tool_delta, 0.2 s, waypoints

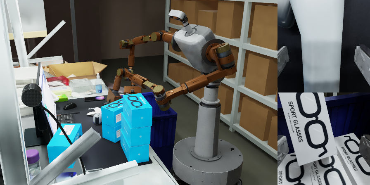R -58 916 2331, -4 40 -91, -100 -1 4, 60. L -184 756 1665, -24 97 -8, -31 0 95, 56. Camera 1279, 0 34 94, 100 0 0

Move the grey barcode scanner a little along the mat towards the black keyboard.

R500500501500500500499 L502499476500499498501
